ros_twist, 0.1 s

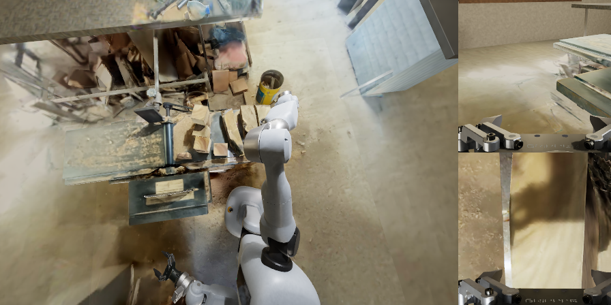R 45 -777 125, 3 -7 -100, 94 34 0, 102. L 538 209 99, 94 -17 -29, -18 -98 0, 102. Camera 233 -394 968, 3 -15 -99, -97 -22 0

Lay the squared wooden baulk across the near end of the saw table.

right_twist: {linear: {x: -0.005, y: -0.010, z: -0.029}, angular: {x: 0.00, y: 0.00, z: 0.00}}
right_gripper: {position: 0.102}
left_twist: {linear: {x: 0.000, y: 0.000, z: 0.000}, angular: {x: 0.00, y: 0.00, z: 0.00}}
left_gripper: {position: 0.102}
